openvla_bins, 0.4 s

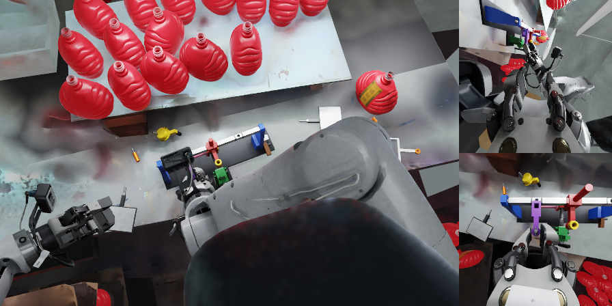R -94 64 928, -24 -36 90, 93 -36 11, 17. L -262 118 787, 77 -40 50, 17 -62 -76, 36. Camera 1042, 0 -32 -95

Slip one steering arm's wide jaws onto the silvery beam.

125 122 130 128 128 128 0 128 128 128 128 128 128 78
